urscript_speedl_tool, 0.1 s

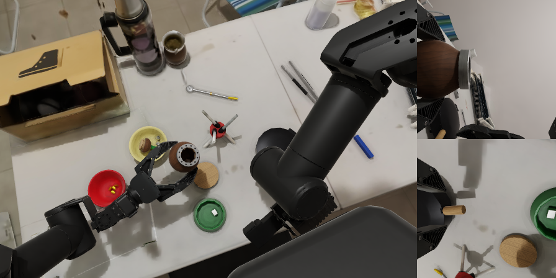R 155 755 143, -9 91 41, -68 -36 64, 49. L -54 702 189, 78 -4 62, 60 30 -74, 80. Camera 862, 0 95 31, 100 0 0

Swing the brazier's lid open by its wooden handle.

speedl(in_tool([0.031, -0.008, -0.012, 0.02, 0.01, -0.12]), a=5) # right
rq_move(137) # right
speedl(in_tool([0.000, 0.000, 0.000, 0.00, 0.00, 0.00]), a=5) # left
rq_move(164) # left
